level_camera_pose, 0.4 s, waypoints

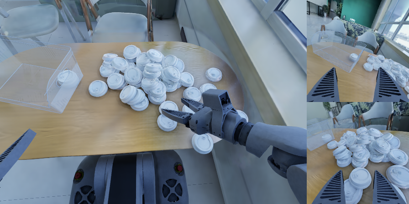R 92 475 245, -54 60 59, 81 18 56, 90. L -342 359 84, -4 35 93, 94 -32 16, 119. Camera 545, 2 88 48, 100 -3 0
R523619311446560559581518556090 L414590271496535593594468516119

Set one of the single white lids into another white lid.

R520628315446561558581518556091
